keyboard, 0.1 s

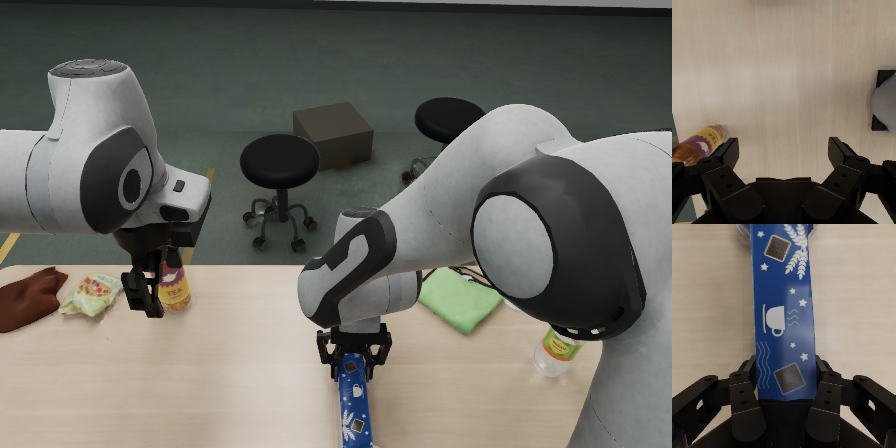R 57 801 445, -1 95 -31, -100 -1 0, 49. L -227 537 428, 1 100 -2, -3 -2 -100, 85. Camera 839, 2 69 73, 100 -3 0

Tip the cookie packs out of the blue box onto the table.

R> d1 r1 j4
